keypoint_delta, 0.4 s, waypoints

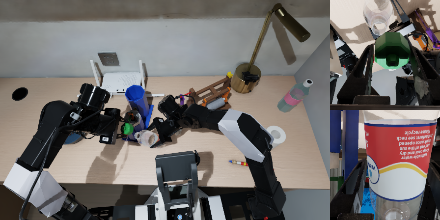R -97 740 260, -75 61 -25, 35 4 -94, 61. L -160 589 244, 40 89 23, 14 -31 94, 36. Camera 851, -4 88 46, 100 5 0

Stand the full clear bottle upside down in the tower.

R504488505511504497491508534 L504500498497508478501495517
